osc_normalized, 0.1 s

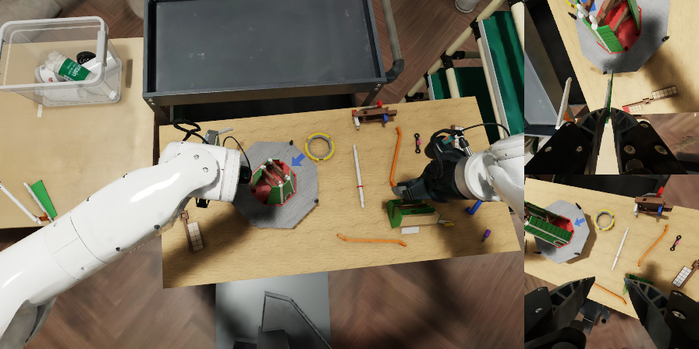R 422 -293 225, 11 23 -97, 33 -93 -18, 45. L 486 135 216, 26 13 -96, -95 18 -24, 3. Camera 308 22 861, 24 -1 -97, -4 -100 0

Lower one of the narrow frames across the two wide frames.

[0.000, 0.000, 0.000, 0.000, 0.000, 0.000, -0.20, -0.026, -0.072, 0.016, 0.076, 0.045, -0.066, 1.00]
